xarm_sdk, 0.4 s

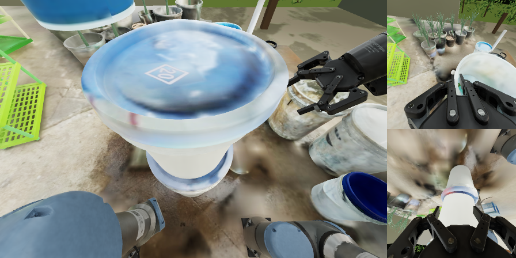R 331 -261 534, 5 66 -75, -99 -4 -11, 87. L 406 284 864, 76 7 -65, 17 -98 9, 16. Camera 76 -1 767, 57 -1 -82, -1 -100 0
right.set_servo_cartesian([331.2, -260.6, 534.4, -171.9, 40.7, -82.5])
right.set_gripper_position(847)
left.set_servo_cartesian([406.0, 284.0, 864.4, 172.3, -49.2, 15.4])
left.set_gripper_position(151)

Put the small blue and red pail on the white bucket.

right.set_servo_cartesian([331.3, -260.6, 534.1, -171.9, 40.7, -82.4])
right.set_gripper_position(850)
left.set_servo_cartesian([373.4, 170.9, 859.0, 171.9, -49.1, 0.6])
left.set_gripper_position(0)
